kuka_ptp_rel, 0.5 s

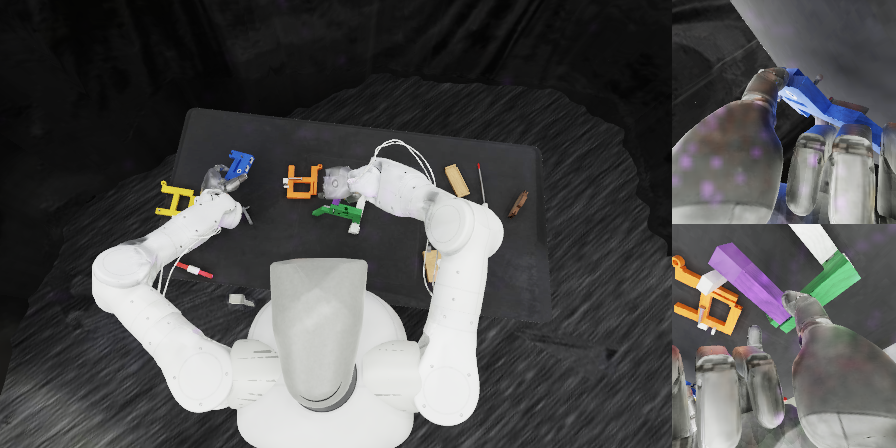R joints 106 -12 -53 74 -106 -23 18, 494 -19 123, 26 -3 -96, -25 -97 -4, 39, tips -48 -72 200, -45 -120 200, -24 -78 98, -3 -82 92, 18 -87 80. L joints 89 -52 -36 85 -21 -44 -24, 570 301 91, 52 -42 -74, 36 90 -26, 51, tips -50 64 199, -50 126 200, -25 75 101, -5 78 96, 15 80 86. Camera 42 -27 1288, 30 1 -96, 2 -100 -1

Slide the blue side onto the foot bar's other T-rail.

R: GRIP(42.0)
L: PTP_REL {A1 2.55, A2 -3.26, A3 0.13, A4 5.09, A5 -0.45, A6 2.03, A7 0.38}
L: GRIP(4.9)
